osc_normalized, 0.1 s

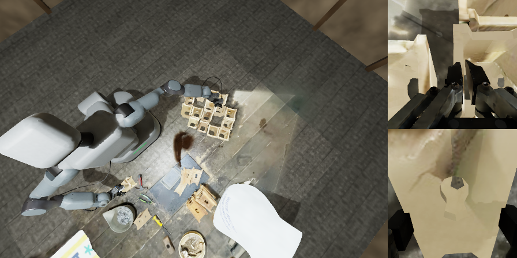R 182 -414 45, 0 4 -100, 100 -4 -1, 80. L 278 872 144, 58 32 -75, 52 -85 3, 7. Camera 411 341 1449, -12 12 -98, 69 72 0

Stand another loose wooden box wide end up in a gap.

[0.001, 0.001, 0.058, 0.000, 0.000, 0.000, 0.25, 0.000, 0.000, 0.000, 0.000, 0.000, 0.000, 0.57]
